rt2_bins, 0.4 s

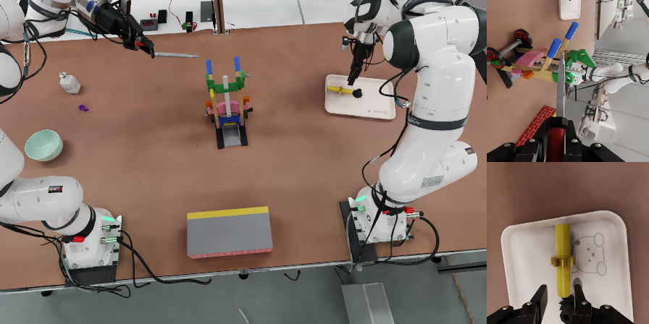R 543 -548 71, -35 13 -93, 88 -29 -38, 35. L 495 243 372, -51 -77 -39, -7 -41 91, 22. Camera -264 -18 1050, 42 -2 -91, -8 -100 -1

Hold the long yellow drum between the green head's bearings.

0 128 128 127 128 128 128 153 128 128 128 128 128 128 254
